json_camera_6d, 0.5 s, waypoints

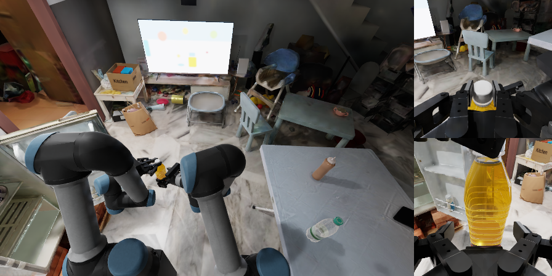R -260 214 1050, -76 -4 65, 54 -60 59, 85. L -276 132 979, 63 -25 74, 74 50 -46, 27. Camera 1678, 3 -69 -72
{"right": {"position": [-0.260, 0.214, 1.050], "rotation": [-0.366, -0.800, -0.476, 0.540, -0.599, 0.591], "gripper": 0.085}, "left": {"position": [-0.276, 0.132, 0.979], "rotation": [0.255, -0.831, -0.494, 0.736, 0.498, -0.458], "gripper": 0.027}}

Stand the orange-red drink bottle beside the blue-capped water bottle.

{"right": {"position": [-0.250, 0.209, 1.040], "rotation": [-0.365, -0.801, -0.474, 0.544, -0.597, 0.590], "gripper": 0.085}, "left": {"position": [-0.452, 0.124, 1.079], "rotation": [0.137, -0.891, -0.432, 0.946, 0.247, -0.210], "gripper": 0.000}}
